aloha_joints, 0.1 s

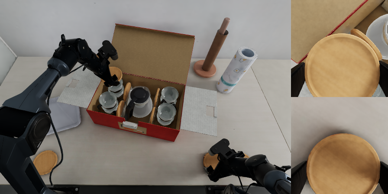R joints -24 69 -6 36 28 -89, 133 -297 15, 27 16 -95, 52 -85 0, 93. L joints -14 114 -103 -15 62 47, 461 139 179, 32 -30 -90, -82 -56 -10, 93. Camera 0 -1 718, 54 -1 -84, -1 -100 1
[-0.240, 1.992, -1.791, -0.264, 1.082, 0.823, 0.93, -0.424, 1.205, -0.099, 0.631, 0.484, -1.553, 0.93]

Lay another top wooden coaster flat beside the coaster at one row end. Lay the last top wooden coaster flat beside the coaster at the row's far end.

[-0.278, 1.835, -1.593, -0.123, 1.067, 0.392, 0.88, -0.424, 1.205, -0.099, 0.631, 0.484, -1.553, 0.88]
